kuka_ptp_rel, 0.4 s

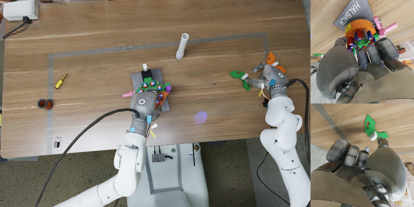R joints -64 -40 -3 -112 -39 -47 25, 553 -414 65, 22 14 -97, -62 79 -2, 39, tips -58 -136 237, -56 -184 235, -27 -142 136, -6 -143 132, 16 -145 128. L joints 42 39 56 -130 62 53 -34, 475 5 102, 11 -25 -96, 98 17 7, 23, tips -47 153 225, -46 183 226, -21 153 128, -1 156 123, 20 157 118. Camera 347 29 888, 16 -2 -99, -11 -99 0

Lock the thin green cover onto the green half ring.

R: PTP_REL {A1 1.19, A2 1.92, A3 -1.54, A4 4.38, A5 0.32, A6 2.38, A7 -3.11}
R: GRIP(42.4)
L: PTP_REL {A1 -0.10, A2 0.11, A3 -0.05, A4 -0.16, A5 0.05, A6 0.05, A7 -0.06}
L: GRIP(25.8)
